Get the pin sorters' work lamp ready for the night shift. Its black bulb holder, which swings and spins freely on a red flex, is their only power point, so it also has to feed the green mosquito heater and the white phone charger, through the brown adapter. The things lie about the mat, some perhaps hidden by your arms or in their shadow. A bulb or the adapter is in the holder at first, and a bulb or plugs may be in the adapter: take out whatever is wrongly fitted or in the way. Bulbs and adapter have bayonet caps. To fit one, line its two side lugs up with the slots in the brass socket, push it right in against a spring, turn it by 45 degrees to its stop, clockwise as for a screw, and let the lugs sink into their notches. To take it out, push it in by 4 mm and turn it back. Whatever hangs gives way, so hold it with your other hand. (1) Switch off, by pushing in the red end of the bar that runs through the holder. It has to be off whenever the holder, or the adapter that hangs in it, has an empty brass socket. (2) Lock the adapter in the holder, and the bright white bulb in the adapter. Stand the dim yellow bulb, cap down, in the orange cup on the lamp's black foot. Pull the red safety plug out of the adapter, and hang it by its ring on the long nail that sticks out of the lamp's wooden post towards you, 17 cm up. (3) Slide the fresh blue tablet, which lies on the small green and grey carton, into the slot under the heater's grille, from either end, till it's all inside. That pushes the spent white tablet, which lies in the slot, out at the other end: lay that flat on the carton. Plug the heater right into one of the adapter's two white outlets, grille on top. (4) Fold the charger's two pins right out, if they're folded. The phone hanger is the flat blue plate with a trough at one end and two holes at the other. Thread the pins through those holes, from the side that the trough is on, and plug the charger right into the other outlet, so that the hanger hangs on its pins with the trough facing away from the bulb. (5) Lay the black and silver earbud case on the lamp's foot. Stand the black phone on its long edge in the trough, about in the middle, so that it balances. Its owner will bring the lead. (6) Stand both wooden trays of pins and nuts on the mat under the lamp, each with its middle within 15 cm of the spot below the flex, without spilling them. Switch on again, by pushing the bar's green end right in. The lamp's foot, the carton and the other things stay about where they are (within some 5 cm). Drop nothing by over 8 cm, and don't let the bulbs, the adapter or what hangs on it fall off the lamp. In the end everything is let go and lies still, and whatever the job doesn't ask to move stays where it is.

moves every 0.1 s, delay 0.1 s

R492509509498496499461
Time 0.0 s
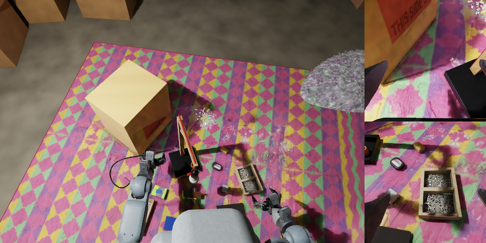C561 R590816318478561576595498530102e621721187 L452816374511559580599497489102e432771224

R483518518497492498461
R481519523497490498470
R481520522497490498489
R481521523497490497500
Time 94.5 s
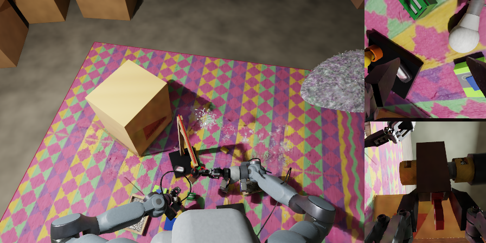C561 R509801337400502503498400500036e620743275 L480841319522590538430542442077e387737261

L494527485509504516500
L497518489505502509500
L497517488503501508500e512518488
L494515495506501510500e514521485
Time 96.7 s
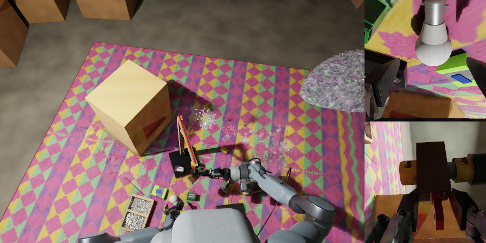C561 R509801337400502503498400500036e620743275 L476857313494579561413526457077e403757247

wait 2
L499508505
L499515510
L497516513
L496508510e507506489
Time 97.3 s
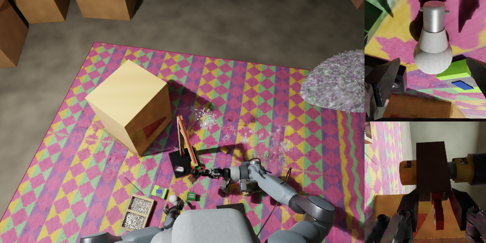C561 R509801337400502503498400500036e620743275 L477861314494580560413526458077e405758247

L497507508e507506486
L498509505
L498508506
L498506506
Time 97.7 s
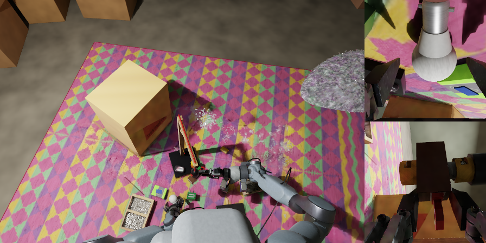C561 R509801337400502503498400500036e620743275 L476865317494579561413526458077e407760244

L498506506e506504493
L498506507e507505492
L498507504
L499504504
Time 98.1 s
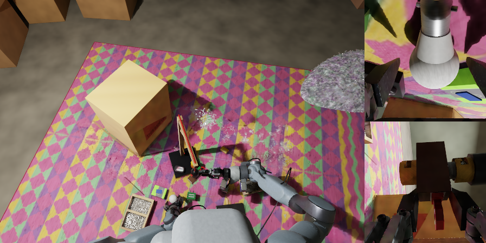C561 R509801337400502503498400500036e620743275 L476867319494579561413526458077e409762243

L499502502
L499500502
L500499502499499500460
L500499502499499500460
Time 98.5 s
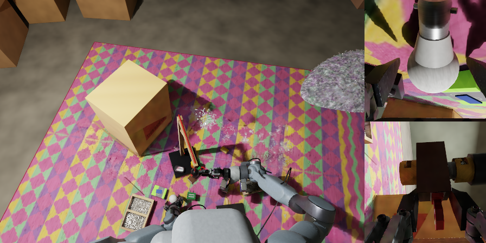C561 R509801337400502503498400500036e620743275 L475868320493580560413525457072e409762243

L501499503500500499460
L500499502501500500460
L499499501501500500460
L499500501500500500460
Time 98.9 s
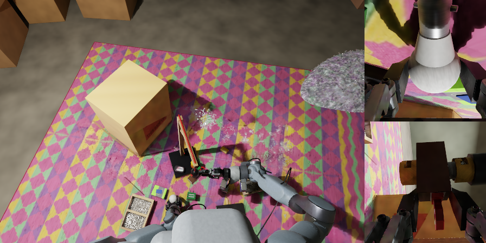C561 R509801337400502503498400500036e620743275 L476868320493580560413525457052e410762243

hold
hold
hold
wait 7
R500499499500506501490 L501485500499499498490
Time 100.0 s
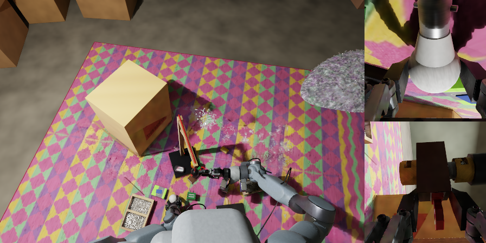C561 R509801337400502503498400500036e621743274 L475868320494580560413525457052e409762243

R500499498500512502490 L503470501498499497490
R500500493499512502490 L505463504498499496490
R499499492499513501490e513494480 L511474505495497490490
R501499495500516501490e514493478 L514485506492494486490
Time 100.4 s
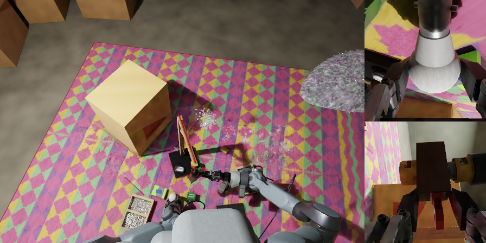C561 R509801338402500519499400500036e624743268 L476859320496583556416527454052e405759243

R500499492499509501490 L513488509491493485490
R497500492 L513488510491494484490
L511489510491494485490
L510490510491493485490
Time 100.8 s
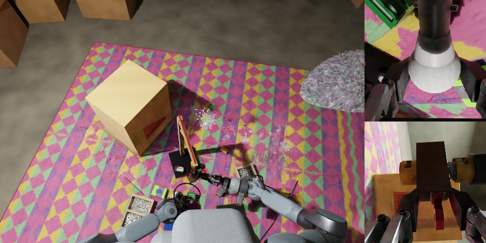C561 R509802336404500530500400500036e627742263 L482855321511590543427537442052e402757244

L511490509491493485490
L509490509491494486490
L509491509491494486490
L509492510491493485490
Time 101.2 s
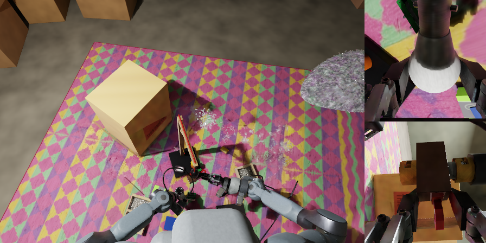C561 R509802336404500530500400500036e627742263 L488851323528591531442541430052e401756245

L509493509491493485490
L508493508490493486490
L510492508490494486490e501500507
L511492509490494485490e501500508
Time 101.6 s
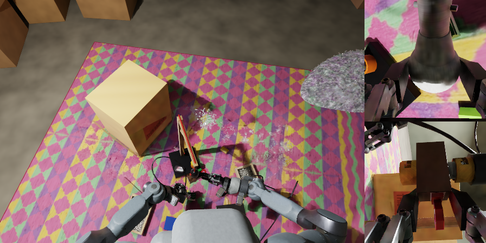C561 R510802336405500530500400500036e627742263 L493848324545587520458541419052e401756245

L509493509490493485490
L509495508490493486490
L511494507490493486490
L511494507490493485490
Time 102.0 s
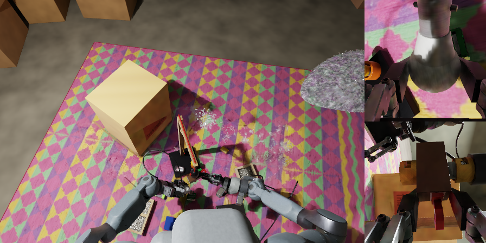C561 R510802336405500530500400500036e627742263 L498844327562577512474535410052e403757248

L510494507490494485490
L509495507489494486490
L510494507489493486490
L511494507490493485490
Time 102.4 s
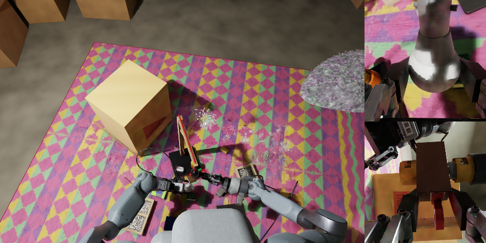C561 R510801336405500530500400500036e627742263 L503841329577564507489525404052e407760249

L511495505490494485490
L511496506489494485490e512506509
L511495507489493485490e512506509
L510496505489494486490
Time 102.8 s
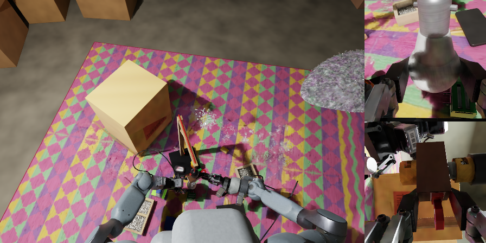C561 R510801336405500530500400500036e627742263 L508837331589546506502511401052e412763251

L506499501493497492490
L502497502497498497490
L502491502
L503490500499499498490
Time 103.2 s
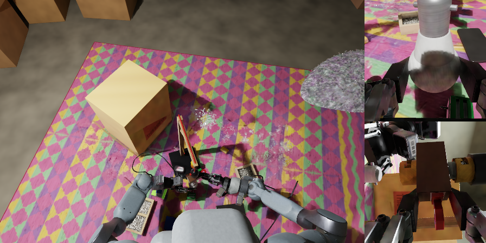C561 R510801336405500530500400500036e627742263 L510835332593537507507502400052e415764253

L501492499
L501494499499500499490
L501493499499500498490
L501493500
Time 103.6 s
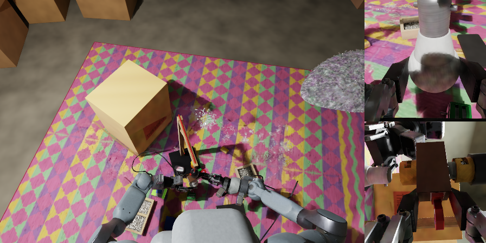C561 R510801336405500530500400500036e627742263 L511832333593535507508501400052e414764252

L501495500
L501497499
L501499498
hold
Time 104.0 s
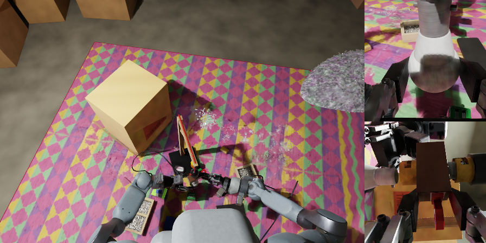C561 R510801336405500530500400500036e627742263 L511830333594534507507501400052e414764252

hold
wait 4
L500498501500491499490
L500496503501483498490
L501498495501490498490
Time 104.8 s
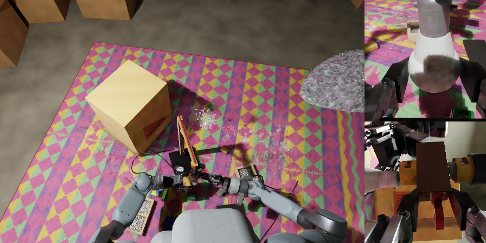C561 R510801336405500530500400500036e627742263 L511830334593534516517501401052e413764249

L503498494
L500498501
hold
hold
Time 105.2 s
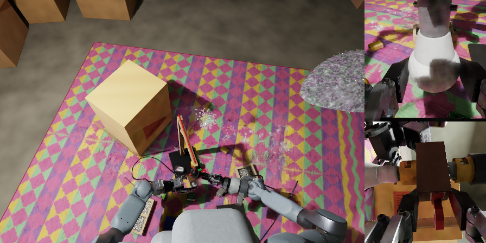C561 R510801336405500530500400500036e627742263 L511829333592532521522501402052e412764242

hold
L500496501
L500492501
L500489501
L501489499
L501492500
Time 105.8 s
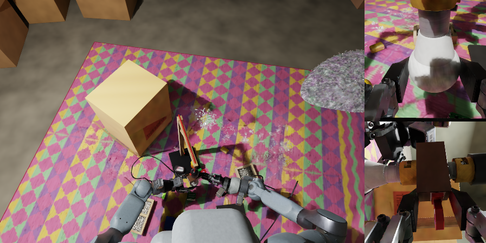C561 R510801336405500530500400500036e627742263 L511826333592533521522501402052e411763242

L501496500
L502497500
L502497500
L502498500
L502498500
L501498500
L501498500
L502498500
L502498500
L502498500
L502498500
L502498500
L501503500
L501507500
